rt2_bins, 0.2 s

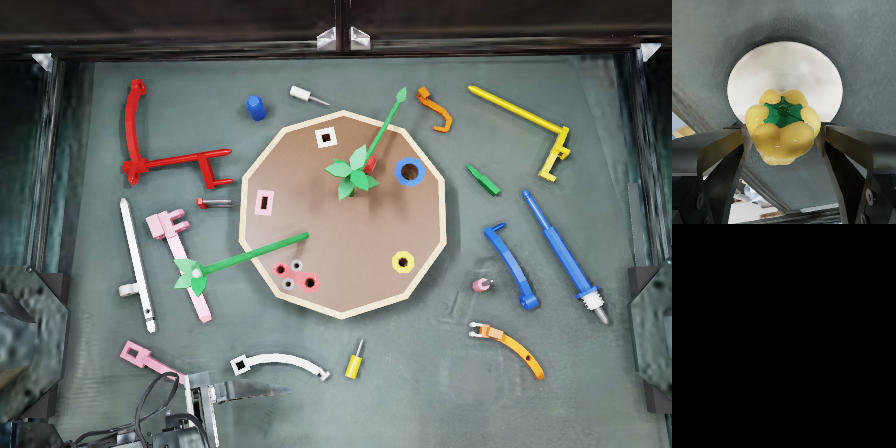R -209 -157 47, -11 -22 -97, 91 -41 -1, 44. L -93 70 86, 17 -94 -30, 97 21 -12, 63. Camera 2 5 718, 22 1 -98, -1 -100 -1

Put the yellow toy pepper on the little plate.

0 128 128 124 128 128 128 255 128 128 128 128 128 128 0
